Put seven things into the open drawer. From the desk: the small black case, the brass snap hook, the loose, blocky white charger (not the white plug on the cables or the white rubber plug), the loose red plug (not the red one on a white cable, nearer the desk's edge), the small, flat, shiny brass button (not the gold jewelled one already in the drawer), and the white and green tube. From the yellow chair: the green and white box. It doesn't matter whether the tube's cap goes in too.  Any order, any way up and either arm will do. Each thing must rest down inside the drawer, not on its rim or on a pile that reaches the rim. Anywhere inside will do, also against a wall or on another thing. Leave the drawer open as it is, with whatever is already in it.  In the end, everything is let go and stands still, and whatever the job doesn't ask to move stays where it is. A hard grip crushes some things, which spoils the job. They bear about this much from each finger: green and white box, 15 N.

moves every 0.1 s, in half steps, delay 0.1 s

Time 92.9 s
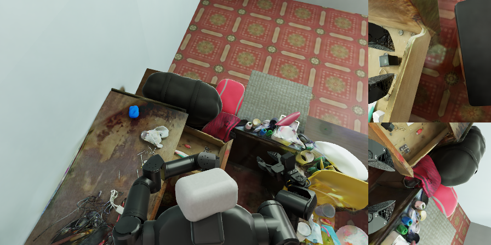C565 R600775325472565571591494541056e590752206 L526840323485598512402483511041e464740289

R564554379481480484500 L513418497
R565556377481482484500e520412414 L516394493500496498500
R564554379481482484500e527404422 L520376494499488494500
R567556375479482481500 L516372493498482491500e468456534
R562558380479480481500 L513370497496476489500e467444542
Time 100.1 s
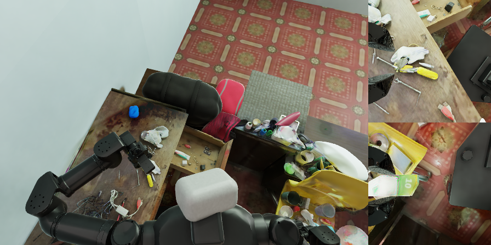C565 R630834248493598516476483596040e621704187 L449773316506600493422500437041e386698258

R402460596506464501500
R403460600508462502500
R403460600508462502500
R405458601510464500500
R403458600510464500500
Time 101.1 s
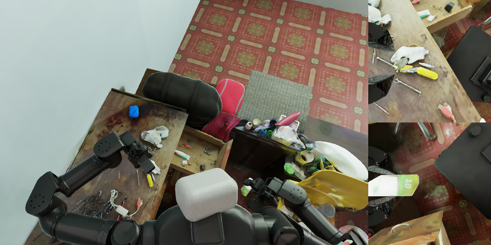C565 R583815296481597518424474560040e637717220 L449773316506600493422500437041e386698258

R404472605510464500500
R406476607510466500500
R403478612508468502500
R402482616508468502500
R404486619510468502500
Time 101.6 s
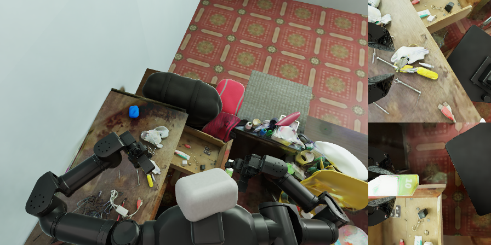C565 R560810321476596516409472532040e631733250 L449773316506600493422500437041e386698258

R404494615510470502500
R409500614508472500500
R410516608506474499500
R410526606506474499500
R418556589504480499500
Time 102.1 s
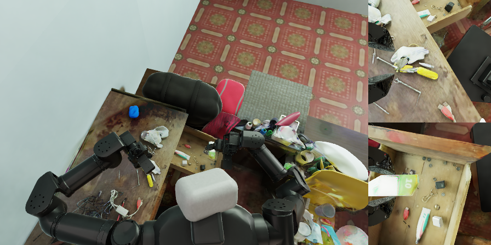C565 R536812348471594515405470505040e607742279 L449773316506600493422500437041e386698258

R425578576504486499500
R443598547500490498500
R455602531e414478549
R474588517
R486570509
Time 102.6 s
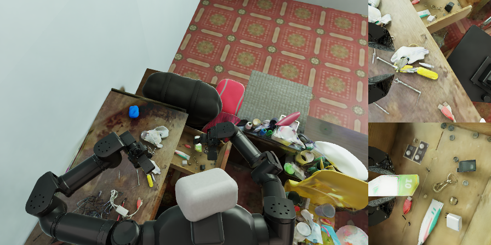C565 R519833363468594514405469495040e584739296 L449773316506600493422500437041e386698258

R492544507
R495528505
R497512505
hold
hold
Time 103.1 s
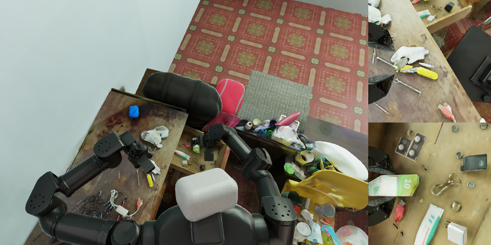C565 R517842364470594514405470495040e574737299 L449773316506600493422500437041e386698258

hold
R502498500500498500519
R502496500500498500519
R504492499500500500515
R507488497500500500506
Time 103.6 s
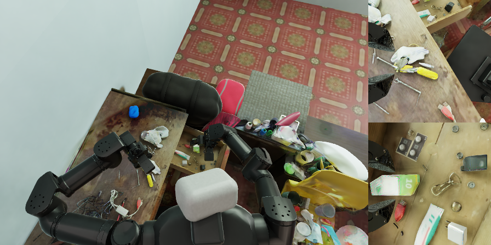C565 R517842364470594514405470495055e575737299 L449773316506600493422500437041e386698258

R509472494
R512456492
R522426490
R530404486
R539390482
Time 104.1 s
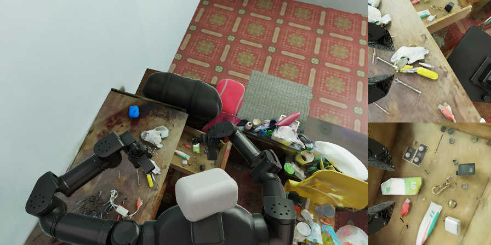C565 R521830362471595513404471495058e586738296 L449773316506600493422500437041e386698258

R544388475
R556398465e589488466
R566406457e594482461
R577422445
R580432439
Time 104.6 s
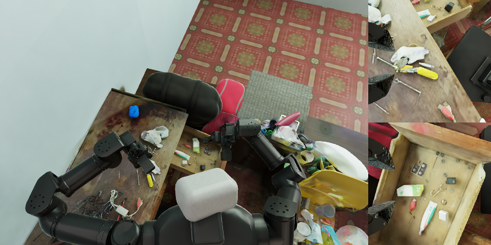C565 R536803353470594514405470495058e607736288 L449773316506600493422501437041e386698258

R573450444
R563460452
R542474464
R531482478
R513490488
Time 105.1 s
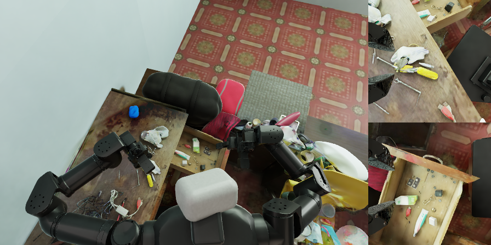C565 R551792341470594514405470495058e623730277 L449773316506600493422501437041e386698258

R505496497
hold
hold
hold
hold
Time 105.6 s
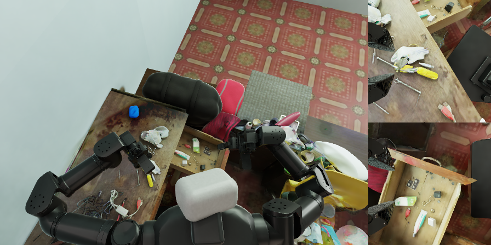C565 R552792341470594514405470495058e625729276 L449773316506600493422501437041e386698258

hold
hold
hold
hold
hold
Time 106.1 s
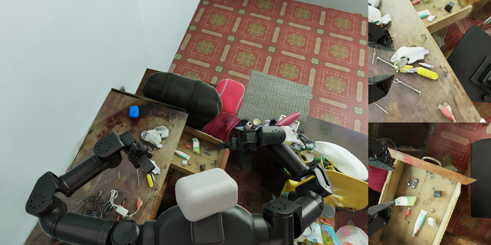C565 R552792341470594514405470495058e625729276 L449773316506600493422501437041e386698258

hold
hold
hold
hold
hold
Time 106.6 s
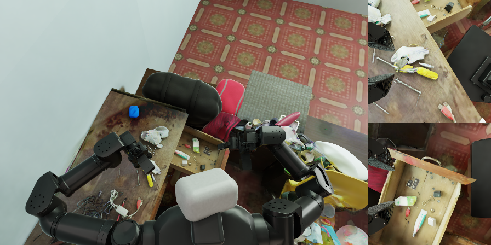C565 R552792340469594514405470495058e625729276 L449773316506600493422501437041e386698258

done
